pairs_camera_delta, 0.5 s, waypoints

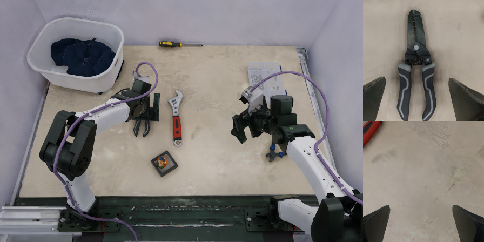R 211 10 949, -51 -21 83, 77 -55 33, 87. L -151 -25 1071, 2 -9 100, 100 6 -2, 87. Camera 962, 1 -49 -87

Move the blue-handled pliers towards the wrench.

R: position x=+105 y=+33 z=+8 rotation rx=-21.0 ry=+30.0 rz=+44.6 grip=+1 | L: position x=-73 y=+7 z=-111 rotation rx=+9.4 ry=+2.1 rz=+2.0 grip=+1
